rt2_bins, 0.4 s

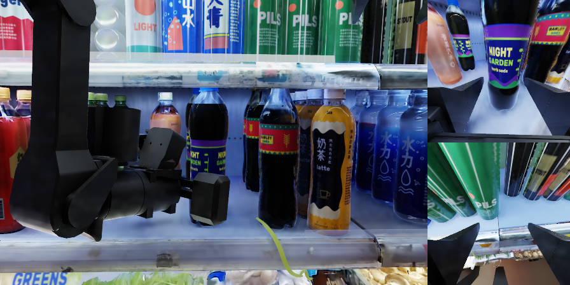R 355 -223 321, 78 2 -62, 2 -100 -1, 86. L 369 43 63, 83 -54 -15, -54 -84 0, 75. Camera -113 -9 196, 99 7 -13, 7 -100 1

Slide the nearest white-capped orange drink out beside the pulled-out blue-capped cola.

0 128 128 128 128 128 128 0 127 127 129 126 126 128 41
